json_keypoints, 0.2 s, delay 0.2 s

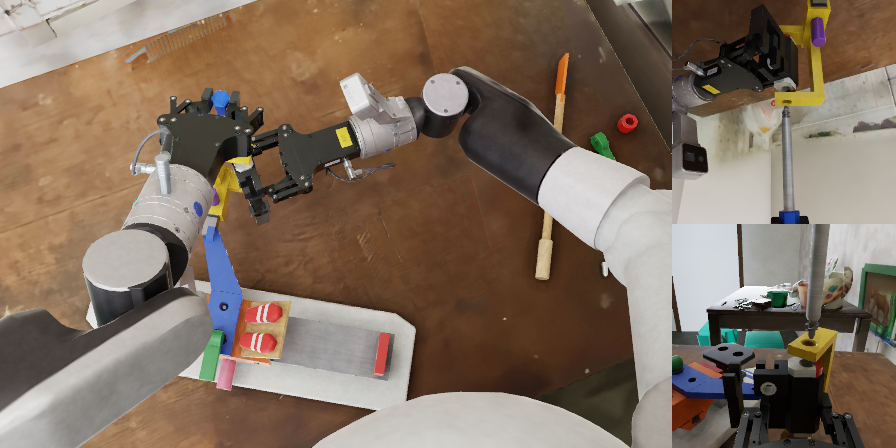R 478 -40 143, 9 100 2, 100 -9 3, 46. L 483 -28 340, 70 -48 -52, 56 83 -1, 19. Camera 154 5 979, 25 -12 -96, -44 -90 0
{"right": {"points": [467.4, -159.8, 141.4, 445.7, -37.3, 142.4, 511.2, -43.3, 144.5]}, "left": {"points": [398.7, 29.5, 402.9, 494.3, -12.1, 340.3, 472.2, -44.7, 340.7]}}

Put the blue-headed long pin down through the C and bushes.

{"right": {"points": [468.0, -159.6, 137.9, 468.1, -39.1, 138.7, 488.5, -40.9, 139.4]}, "left": {"points": [398.6, 29.6, 402.6, 488.8, -20.1, 340.2, 477.6, -36.7, 340.4]}}
